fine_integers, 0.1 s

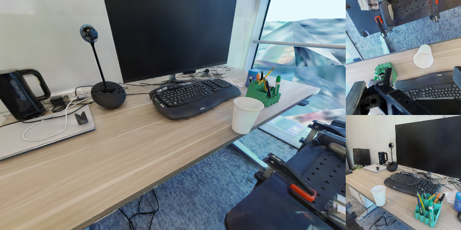R 322 134 432, 12 -29 -95, 30 92 -25, 85. Camera 267 459 326, 74 -40 -54, -49 -87 -3
32226,13371,43211,4318,29187,-4120,8464

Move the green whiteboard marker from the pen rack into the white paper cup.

34555,10187,41350,4061,29389,-4068,4393
